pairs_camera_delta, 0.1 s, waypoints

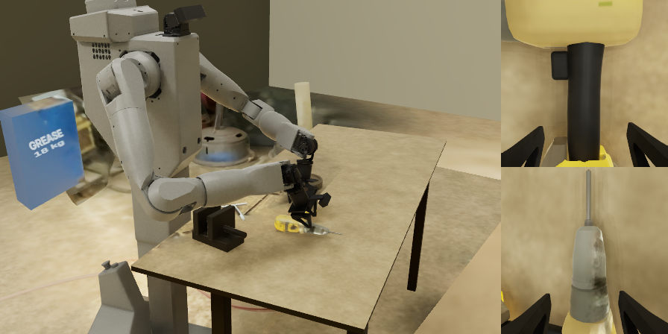R 211 183 1857, 43 76 49, -40 64 -65, 56. L 181 130 1979, -13 99 12, -90 -16 41, 67. Camera 873, 0 -94 -34

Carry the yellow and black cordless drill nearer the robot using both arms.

R: position x=+14 y=+11 z=+2 rotation rx=-0.5 ry=+0.7 rz=+0.0 grip=+1 | L: position x=-1 y=+19 z=+2 rotation rx=-0.6 ry=+0.0 rz=-0.5
